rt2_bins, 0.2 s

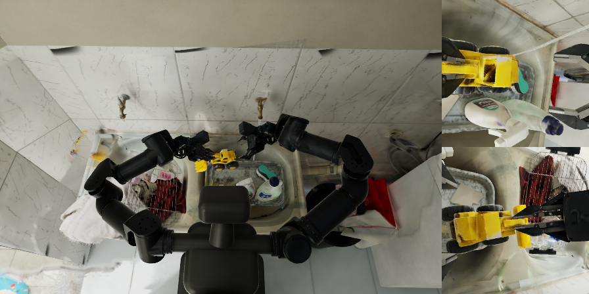R 434 -80 252, -4 61 -79, 100 4 -2, 72. L 428 59 206, 12 -69 -71, -99 -16 -1, 13. Camera -147 -4 1326, 49 1 -87, 2 -100 0

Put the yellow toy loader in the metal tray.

0 128 128 128 128 128 128 84 128 121 129 129 129 125 255
